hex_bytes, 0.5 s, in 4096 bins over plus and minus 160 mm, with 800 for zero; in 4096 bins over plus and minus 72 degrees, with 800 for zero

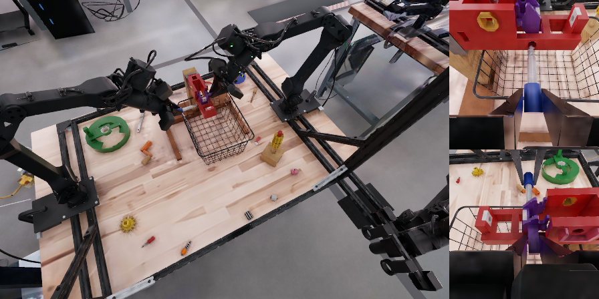R -39 558 550, -65 69 -31, -42 1 91, 11. L -161 581 491, 64 70 31, 42 1 -91, 18. Camera 774, 1 87 50, 100 -1 0

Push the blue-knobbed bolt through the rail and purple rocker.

7E78078148027F6803FFF8088047FF80380E805FFF
